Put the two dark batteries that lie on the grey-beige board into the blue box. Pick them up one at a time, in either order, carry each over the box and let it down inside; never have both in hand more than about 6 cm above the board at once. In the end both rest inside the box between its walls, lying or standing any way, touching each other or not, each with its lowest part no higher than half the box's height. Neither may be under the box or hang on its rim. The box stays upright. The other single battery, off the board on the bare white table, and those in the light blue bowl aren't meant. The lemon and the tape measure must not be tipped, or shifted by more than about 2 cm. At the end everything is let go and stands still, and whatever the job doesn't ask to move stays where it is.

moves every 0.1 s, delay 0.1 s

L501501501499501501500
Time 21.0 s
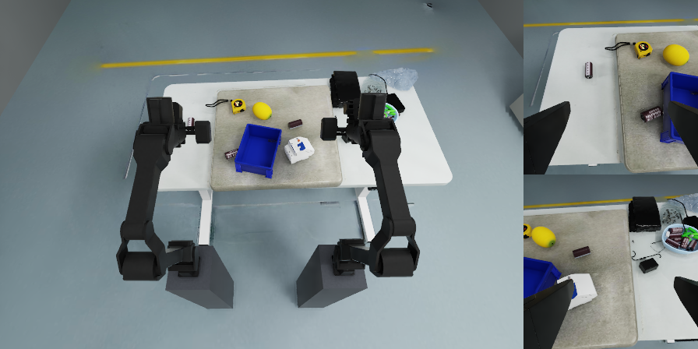C560 R565663390500564577600500500087 L442663389501564577600499500085

L503505504497504503500
L505510508494508506500
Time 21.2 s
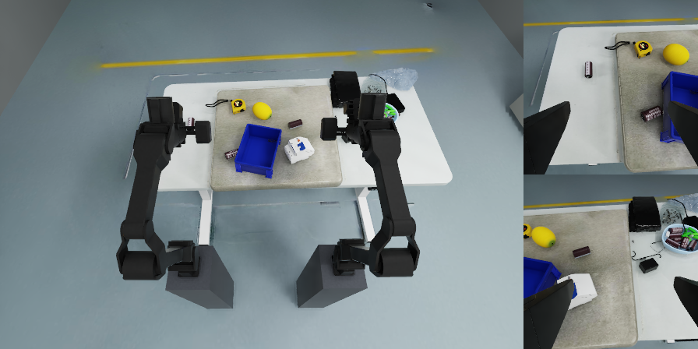C560 R565663390500564577600500500087 L442664389502565576600500498085

L507515511491512509500
L509520514489515510500
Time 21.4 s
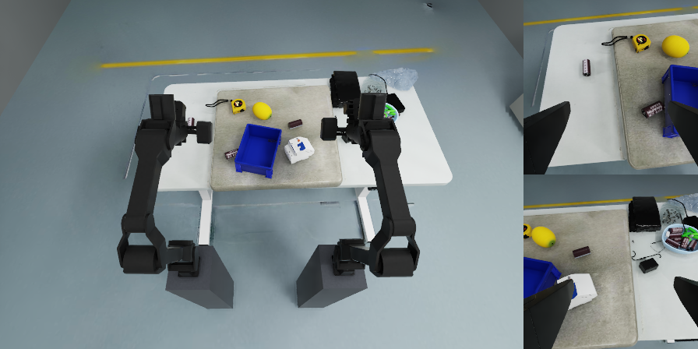C560 R565663390500564577600500500087 L443666391503569573600503492085

L511524516488519512500
L513527516487522512500
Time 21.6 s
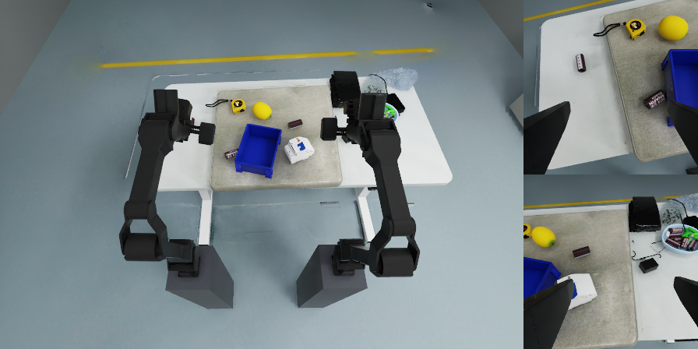C560 R565663390500564577600500500087 L445670394506575566598509480085

L514530516486524512500
L514533515485526511500
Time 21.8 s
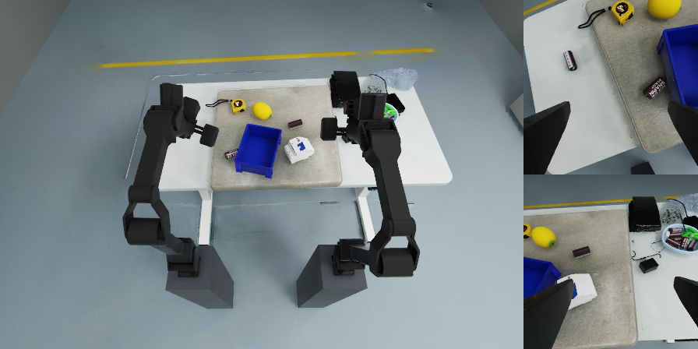C560 R565663390500564577600500500087 L448677398511583555590514460085

L515535514485527510500
L515536512486527508500
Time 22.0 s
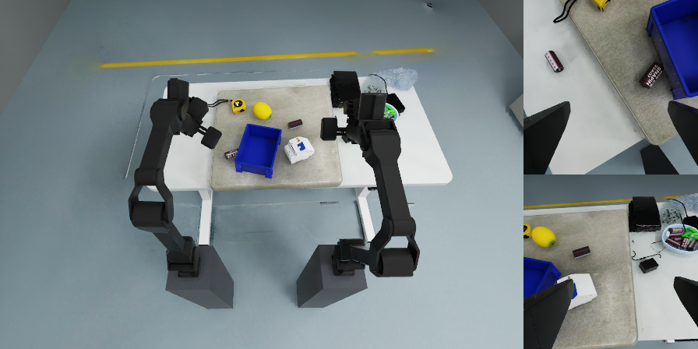C560 R565663390500564577600500500087 L450682400514588546583515446085

L515536510486526506500
L513534507487525504500
